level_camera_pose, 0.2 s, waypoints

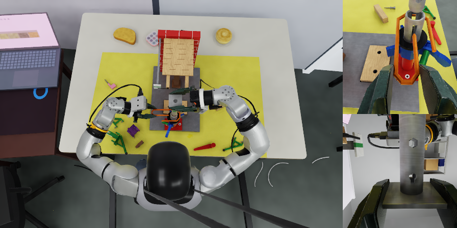R 12 701 262, -96 26 0, 0 1 -100, 44. L -61 861 274, 87 49 2, 2 0 -100, 28. Camera 1024, 1 96 30, 100 -1 0
R503675315404526500500501400044 L485715318587549502502500400028

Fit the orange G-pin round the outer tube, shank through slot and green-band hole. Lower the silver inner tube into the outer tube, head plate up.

R503678316404526499501501400000 L485715318587549502503500400000
